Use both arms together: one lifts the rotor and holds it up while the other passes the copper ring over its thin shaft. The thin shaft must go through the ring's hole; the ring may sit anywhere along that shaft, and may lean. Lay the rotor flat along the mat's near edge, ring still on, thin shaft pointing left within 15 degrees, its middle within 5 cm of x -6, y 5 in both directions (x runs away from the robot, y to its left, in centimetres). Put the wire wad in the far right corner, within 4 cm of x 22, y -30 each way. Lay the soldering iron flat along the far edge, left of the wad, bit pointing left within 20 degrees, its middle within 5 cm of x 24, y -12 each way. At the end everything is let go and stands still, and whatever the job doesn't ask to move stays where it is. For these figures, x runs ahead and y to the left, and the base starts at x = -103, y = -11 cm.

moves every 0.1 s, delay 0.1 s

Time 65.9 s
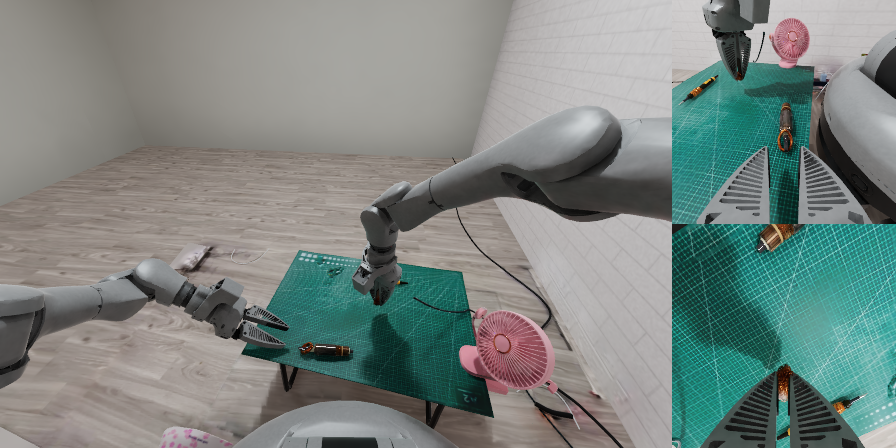C533 R537663390509598517425496566013e576537319 L470662358583556498497501400040e409560300 E500533

R526502518503494498500
R534501523504493497500
R523501514502496498500
R523502513502497498500
R529502518503495498500
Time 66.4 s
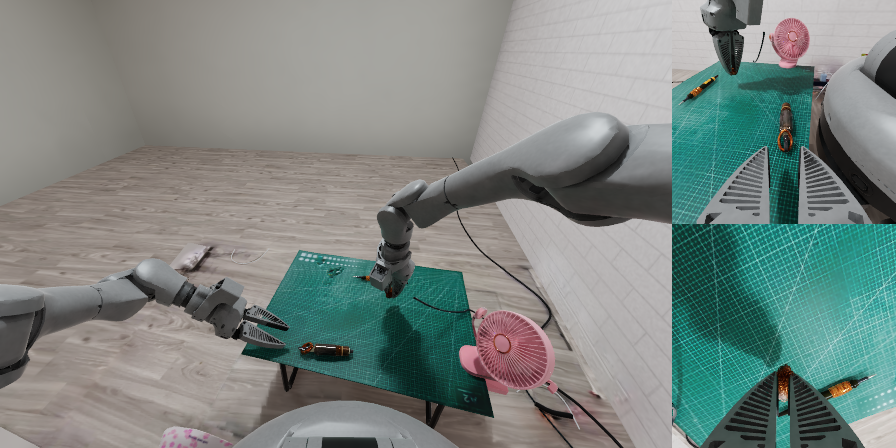C533 R548664398511597522420495560013e580538318 L470662358583556498497501400040e409560300 E500533

R535502521503495498500
R524502513502497498500
R525502511502496497500
R530502515503494497500
R537502518504494497500e514508496
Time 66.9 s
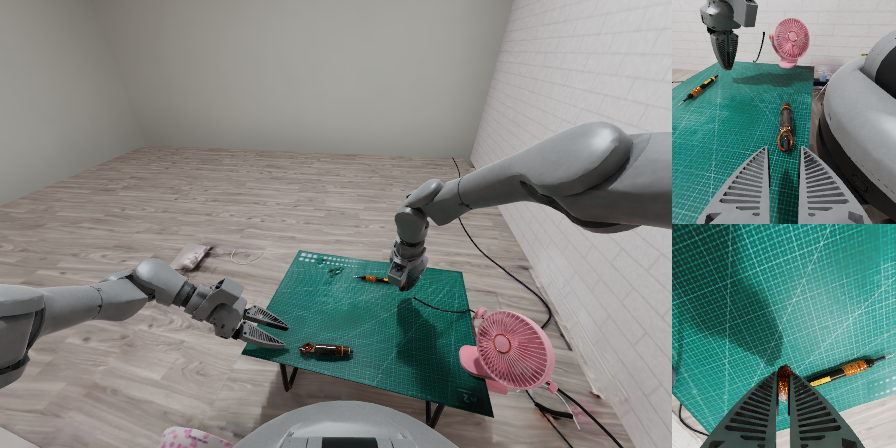C533 R560664406512595527415496552013e583540317 L470662358583556498497501400040e409560300 E500533

R525502510502496498500e511507497
R524503507502496498500
R529503511503494497500
R535503511503494496500
R525502507502496498500
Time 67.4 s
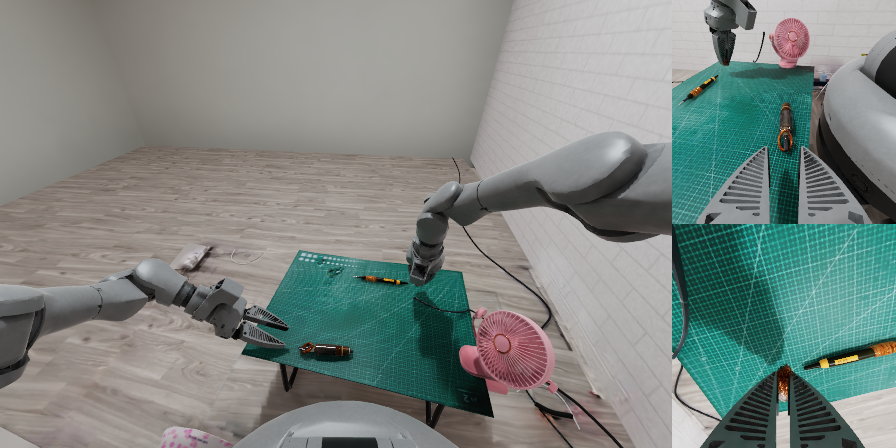C533 R573664412514593534410497544013e588542316 L470662358583556498497501400040e409560300 E500533

R517508504502497498500
R514513504501498498500
R513514504501498498500
R510513502501498498500
R508511501
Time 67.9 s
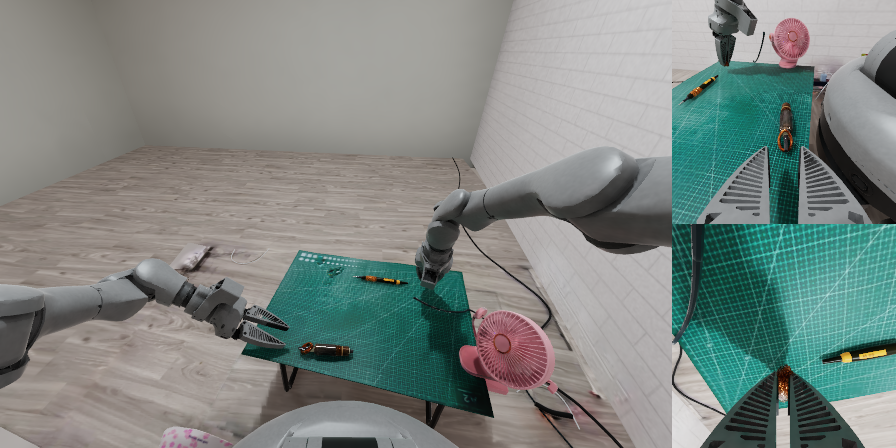C533 R580668415514592537408499539013e589545315 L471662358583556498497501400040e409560300 E500533

R508508503501498499500
R507507502
R506506500
R506506500500499498500
R506506501
